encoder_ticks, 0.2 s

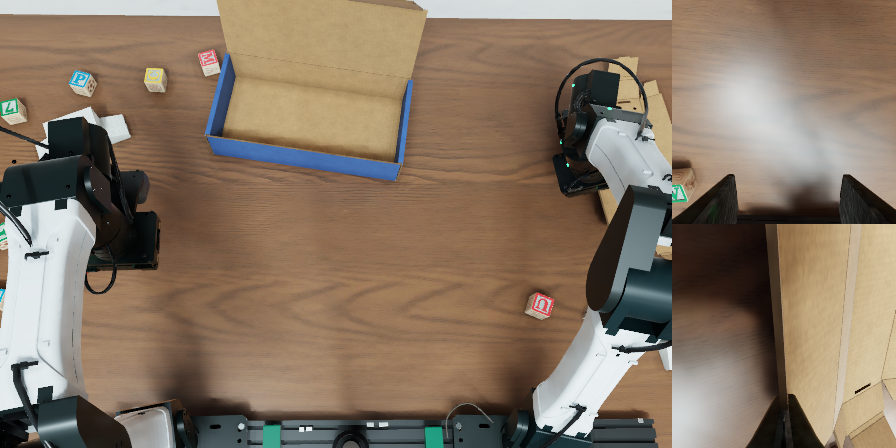R joints -10 121 84 -42 28 -20, 402 -412 56, 6 -51 -86, 10 -85 51, 2. L joints 9 83 70 -76 0 9, 240 294 163, 0 0 -100, 4 -100 0, 49. Camera 40 41 903, 32 -2 -95, 0 -100 2
1929,3428,2999,1567,2363,1816,2,2155,2992,2840,1188,2050,2147,49

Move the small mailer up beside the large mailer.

1942,3394,3036,1530,2385,1818,0,2155,2992,2840,1188,2050,2147,50
